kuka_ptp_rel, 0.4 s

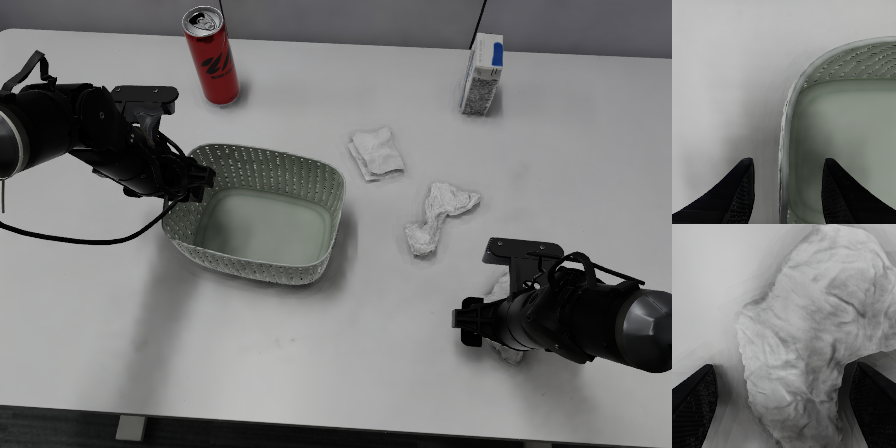R joints 30 95 -30 -27 19 54, 232 -202 13, 23 0 -97, 0 -100 0, 68. L joints -10 101 -60 -13 36 9, 359 209 77, 22 -18 -96, -12 -98 16, 35. Camera 24 -12 678, 45 3 -89, 8 -100 0

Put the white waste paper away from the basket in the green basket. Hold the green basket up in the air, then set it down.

R: PTP_REL {A1 -0.19, A2 -0.03, A3 -0.02, A4 0.20, A5 -0.08, A6 -0.71}
R: GRIP(1.8)
L: PTP_REL {A1 0.05, A2 0.19, A3 -0.28, A4 0.02, A5 0.46, A6 -0.21}
L: GRIP(0.0)
